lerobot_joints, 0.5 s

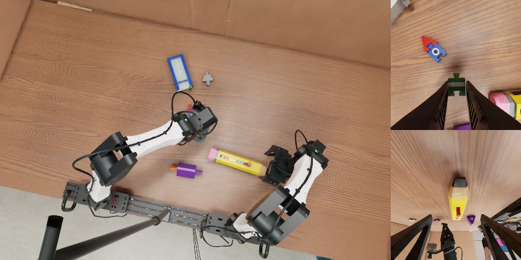R joints -31 99 62 -70 -26 61, 238 -310 87, 4 47 -88, -100 10 0, 85. L joints -45 117 81 -40 -9 -32, 326 -38 51, 28 -7 -96, -21 -98 1, 28. Camera 55 -100 1172, 23 5 -97, 21 -98 0
{"right_j1.pos": -30.8, "right_j2.pos": 98.7, "right_j3.pos": 62.0, "right_j4.pos": -69.6, "right_j5.pos": -25.6, "right_j6.pos": 61.3, "right_grip.pos": 87, "left_j1.pos": -44.8, "left_j2.pos": 116.5, "left_j3.pos": 80.8, "left_j4.pos": -40.0, "left_j5.pos": -9.1, "left_j6.pos": -32.0, "left_grip.pos": 29}

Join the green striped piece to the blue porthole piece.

{"right_j1.pos": -30.8, "right_j2.pos": 98.7, "right_j3.pos": 62.0, "right_j4.pos": -69.6, "right_j5.pos": -25.6, "right_j6.pos": 61.3, "right_grip.pos": 87, "left_j1.pos": -46.7, "left_j2.pos": 125.4, "left_j3.pos": 93.0, "left_j4.pos": -46.9, "left_j5.pos": -28.9, "left_j6.pos": -74.9, "left_grip.pos": 22}
